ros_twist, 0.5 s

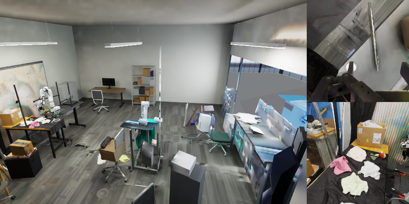R 131 -250 93, -17 -4 -99, -70 70 9, 76. Camera 3613 3814 1968, -91 -23 -34, -24 97 0

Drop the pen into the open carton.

twist: {linear: {x: -0.024, y: -0.006, z: -0.074}, angular: {x: 0.00, y: -0.11, z: 0.01}}
gripper: {position: 0.030}
